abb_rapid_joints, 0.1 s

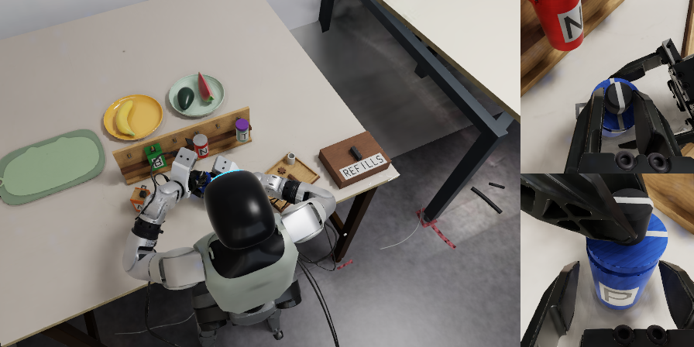R joints -28 -38 47 -5 44 16 11, 313 8 45, 52 77 -37, 83 -56 -2, 63. L joints -34 37 -21 -25 -48 67 -8, 317 14 100, 51 -66 -56, -80 -60 -1, 22. Camera -331 101 1104, 49 -21 -84, -38 -93 1
T_ROB_R: MoveAbsJ [-27.7,-38.4,47.3,-4.9,44.3,16.0,10.5], vmax, fine, tool0;
T_ROB_R: g_MoveTo 63.4;
T_ROB_L: MoveAbsJ [-33.7,37.4,-20.7,-24.8,-48.4,67.0,-8.4], vmax, fine, tool0;
T_ROB_L: g_MoveTo 21.7;

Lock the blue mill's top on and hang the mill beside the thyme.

T_ROB_R: MoveAbsJ [-28.4,-36.8,48.2,-2.2,43.3,15.5,11.0], vmax, fine, tool0;
T_ROB_R: g_MoveTo 60.1;
T_ROB_L: MoveAbsJ [-33.2,37.3,-21.3,-24.9,-47.9,66.7,-8.1], vmax, fine, tool0;
T_ROB_L: g_MoveTo 0.0;
